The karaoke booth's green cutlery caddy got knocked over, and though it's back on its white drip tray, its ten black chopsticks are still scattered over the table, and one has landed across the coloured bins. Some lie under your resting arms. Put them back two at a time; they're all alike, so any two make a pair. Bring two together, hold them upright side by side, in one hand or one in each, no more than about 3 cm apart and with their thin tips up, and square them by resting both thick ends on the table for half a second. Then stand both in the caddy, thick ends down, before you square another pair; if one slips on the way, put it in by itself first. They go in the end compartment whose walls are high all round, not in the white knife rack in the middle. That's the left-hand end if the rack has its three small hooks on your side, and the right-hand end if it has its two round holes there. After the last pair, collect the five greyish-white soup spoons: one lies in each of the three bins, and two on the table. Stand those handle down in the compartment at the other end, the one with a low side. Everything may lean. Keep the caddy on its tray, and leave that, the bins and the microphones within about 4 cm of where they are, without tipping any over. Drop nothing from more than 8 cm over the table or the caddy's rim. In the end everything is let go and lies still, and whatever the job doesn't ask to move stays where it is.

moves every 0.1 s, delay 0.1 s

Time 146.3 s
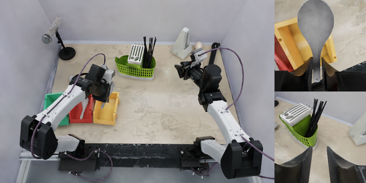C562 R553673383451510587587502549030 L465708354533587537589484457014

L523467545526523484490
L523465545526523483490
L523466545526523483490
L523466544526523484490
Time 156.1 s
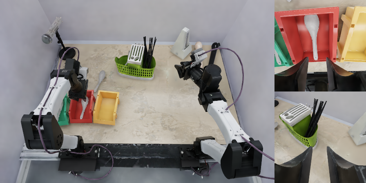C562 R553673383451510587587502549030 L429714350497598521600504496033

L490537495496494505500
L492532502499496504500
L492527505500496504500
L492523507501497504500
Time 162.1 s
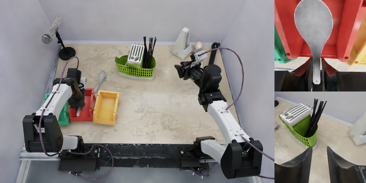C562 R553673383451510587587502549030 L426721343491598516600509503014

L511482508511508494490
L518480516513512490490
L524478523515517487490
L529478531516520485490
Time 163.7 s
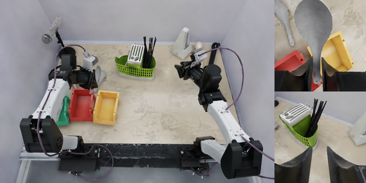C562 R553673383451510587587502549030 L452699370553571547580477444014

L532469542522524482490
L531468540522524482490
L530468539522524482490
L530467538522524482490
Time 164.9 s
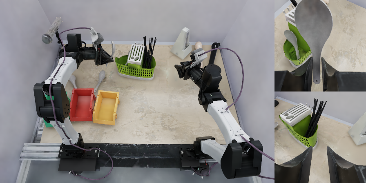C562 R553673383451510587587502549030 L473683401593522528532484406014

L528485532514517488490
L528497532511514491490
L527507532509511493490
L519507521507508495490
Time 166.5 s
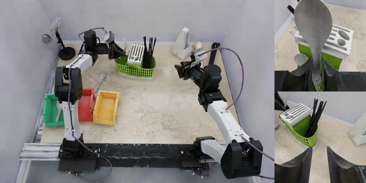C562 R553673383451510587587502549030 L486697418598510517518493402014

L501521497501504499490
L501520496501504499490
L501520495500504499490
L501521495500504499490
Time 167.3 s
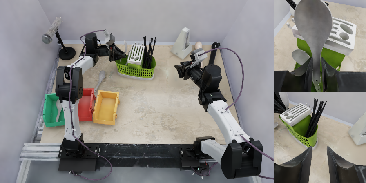C562 R553673383451510587587502549030 L486701418598511517518492402014

L501514496501504499490
L501514496501504499490
L501513496501503499490
L500509496
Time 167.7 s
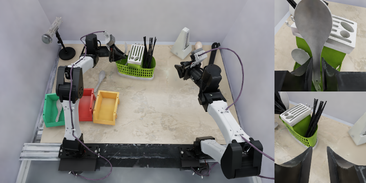C562 R553673383451510587587502549030 L486704417598511516517491402014

L500502497
L500496500
L500496501
L499497501
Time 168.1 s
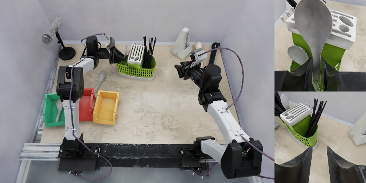C562 R553673383451510587587502549030 L487705417599510514515493401014

L499497501
L499498501
L500498501
L499498501
L500498501
L499498501
L500498500499500500519
L499498501499500500519
L500498500500500500532
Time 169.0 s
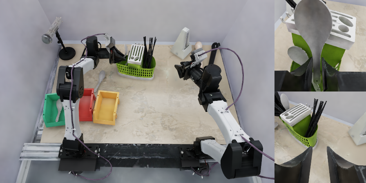C562 R553673383451510587587502549030 L487705417599510514515493401030

L500499500500500500516
L500499500500500500511
hold
L495495498499501500500
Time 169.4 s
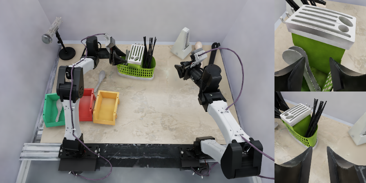C562 R553673383451510587587502549030 L487705416599510514515493401046

L491492495499502500500
L480482492
L470471491501501501500
L459465488499497503488
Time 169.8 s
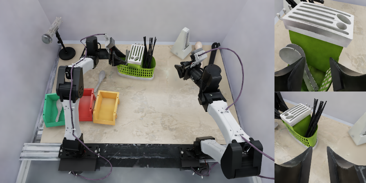C562 R553673383451510587587502549030 L484706415599511512513489402046

L455461484497494505488
L466467482497496505490
L469480477493493507500
L469493474489491509500
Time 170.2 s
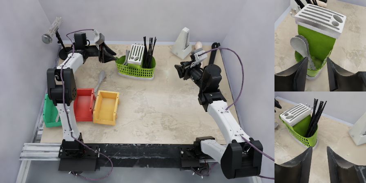C562 R553673383451510587587502549030 L471695413597515518520489403034

L473501475488491508500
L467504473487488510500
L464507470486486511500
L469508472487487510500
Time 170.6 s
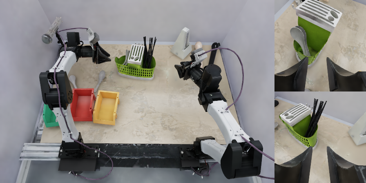C562 R553673383451510587587502549030 L463694407594524525530481407034

L466507471488486511500
L464506470488485512500
L469508473489487510500
L466509471488486511500
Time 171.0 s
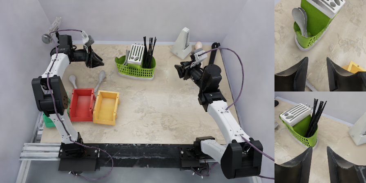C562 R553673383451510587587502549030 L453694399587536534544475414034

L466511469487485512500
L471513471488487510500
L469513469487486511500
L467514467487485512500
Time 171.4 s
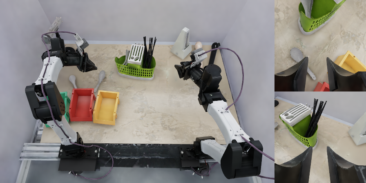C562 R553673383451510587587502549030 L445694393579546541557473422034

L473514471488487510500
L470515468487486510500
L469515467486485511500
L474515471487487509500
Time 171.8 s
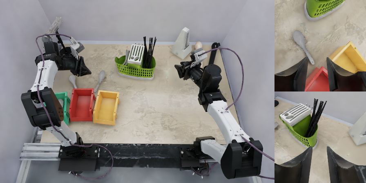C562 R553673383451510587587502549030 L435697385567559546570473434034

L472516468486485510500
L471516466485484511500
L475516469486486509500
L472516467485484509500
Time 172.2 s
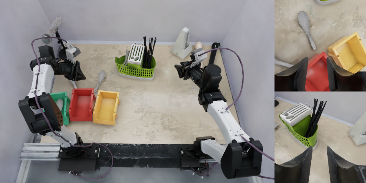C562 R553673383451510587587502549030 L429699379556568547579474444034

L470517465485483510500
L476517468486486508500
L473516466486485509500
L471516464485484511500
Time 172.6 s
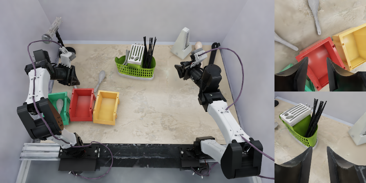C562 R553673383451510587587502549030 L421701372544577547587476456034

L476516468487486509500
L474516465486484510500
L471517464485483510500
L476515469487486508500
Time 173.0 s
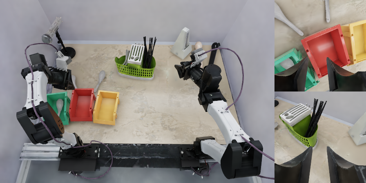C562 R553673383451510587587502549030 L414704365531584544593481470034

L473516466486484509500
L472516463485483510500
L478514468488486508500
L474514466487485510500
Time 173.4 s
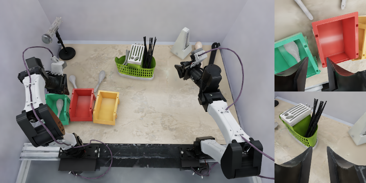C562 R553673383451510587587502549030 L406707357518591538598487484034

L472515464486484510500
L467518461485481512500
L465519459485480512500
L468523464487482512500
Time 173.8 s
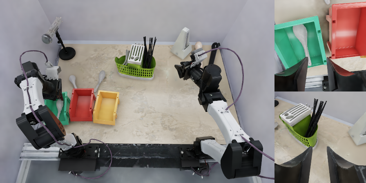C562 R553673383451510587587502549030 L397711348503596529600496501034

L471526471489484511500
L479534482493488508500
L484537491497492506500
L489532497499494505500
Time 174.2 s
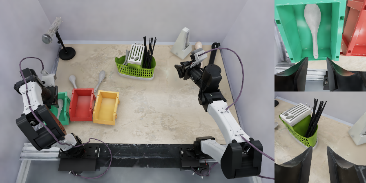C562 R553673383451510587587502549030 L393718343496597522600502510034

L491530499499496504500
L492528501499496503500
L494528499498497502500
L495527498498497501500
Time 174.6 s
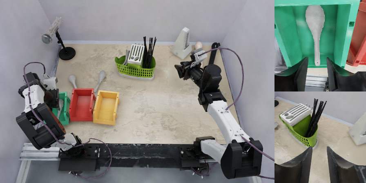C562 R553673383451510587587502549030 L392724343495597523599503511034

L496523497498497501500
L496517497498497502500
L497516495498497501500
L499516493497497501500
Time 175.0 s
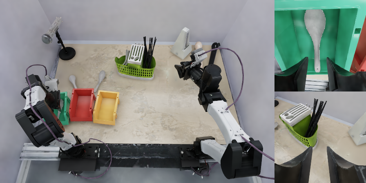C562 R553673383451510587587502549030 L392728344494597523599503511034

L500518491496497500500
L501519490495497499500
L500517491495497500500
L500514492496497500500
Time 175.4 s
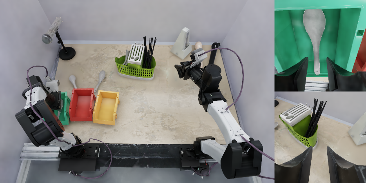C562 R553673383451510587587502549030 L392730343495597522599502511034

L499512492497497500500
L499510493497497501500
L500510493497497500500
L500510493497497500500
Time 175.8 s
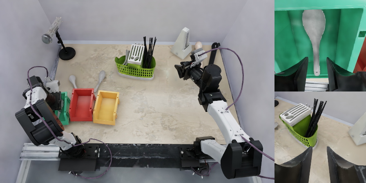C562 R553673383451510587587502549030 L392731343495597522599503511034

L500509493497498500500
L499506495498498501500
L498502498
L498500500
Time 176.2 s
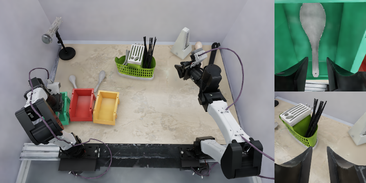C562 R553673383451510587587502549030 L392733341495598519599503513034

hold
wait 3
L499503498498499498500
L498508497496498497500
L498512497495497496500
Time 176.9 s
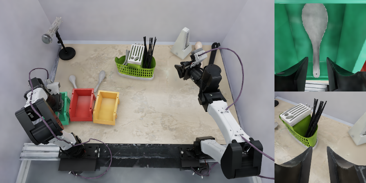C562 R553673383451510587587502549030 L392734341495598518599503514034

L498513498495497496500
L497508501496498497500
L496505504498499498500
L496500506
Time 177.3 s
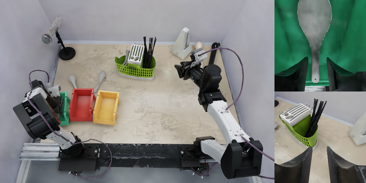C562 R553673383451510587587502549030 L393739338500599511599498517034

L495495508
L494493508502500501466
L494493508502500502466
L495494507502500501479
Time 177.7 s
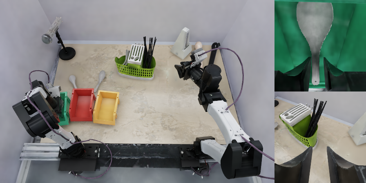C562 R553673383451510587587502549030 L392739338500599510599498517013

L496494506502501501487
L497495506501501501487
L498496504501501501487
L501490497
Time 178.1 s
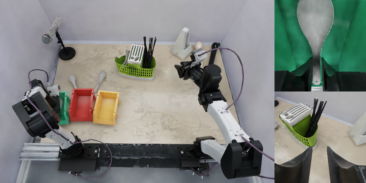C562 R553673383451510587587502549030 L391738340499599512599499517013

L505483490
L506467486502501501490
L505453484504501503490
L502452488506501505490
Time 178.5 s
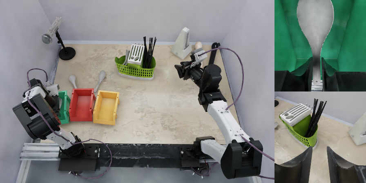C562 R553673383451510587587502549030 L391732338497599513598500518013

L501459491506501504490
L503478492502502501490
L505492492
L505498494
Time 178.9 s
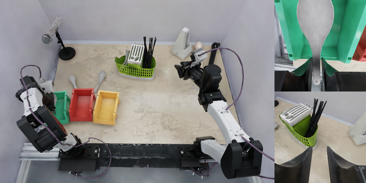C562 R553673383451510587587502549030 L391722337492598519598504519013

L505499496
L504499497
L503499498
L503499499
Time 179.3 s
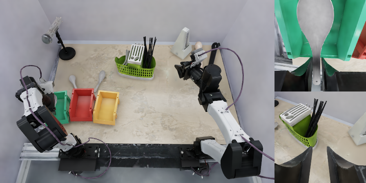C562 R553673383451510587587502549030 L391722336493598518598504518013

L502499499
L502499500
L502499500
hold
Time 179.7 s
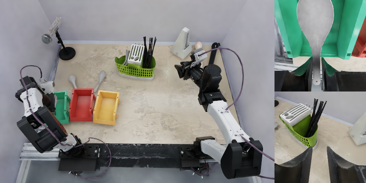C562 R553673383451510587587502549030 L391722336493598518599504516014

hold
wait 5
L502497500502500500490
L504492501504500501490
L512485507508502499490
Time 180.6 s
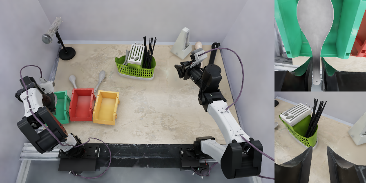C562 R553673383451510587587502549030 L392721336493598520599503516014

L519480512511505498490
L528479520513509495490
L534480527514512492490
L531483527512511492490
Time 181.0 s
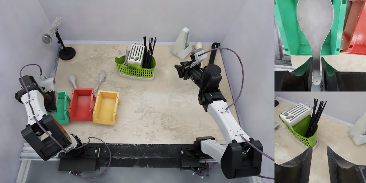C562 R553673383451510587587502549030 L397715340497595532600500510014

L531483531513511491490
L531480535514512491490
L530480536514511492490
L531478539515512492490
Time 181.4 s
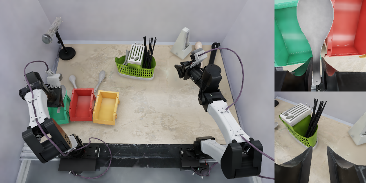C562 R553673382451510587587502549030 L408711347511591540599490495014

L531477541516513492490
L528477540516512493490
L529477542517512492490
L530477544517513491490
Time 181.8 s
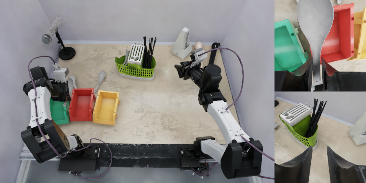C562 R553673382451510587587502549030 L415707354521586547597485483014

L528479542516512491490
L530478544516513491490
L532478544516514491490
L531479542515513491490
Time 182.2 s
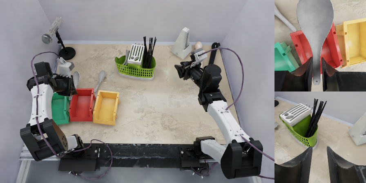C562 R553673382451510587587502549030 L424703362534578552593480469014

L533477543516514491490
L534476543517514490490
L532477541516513491490
L534475542517514490490
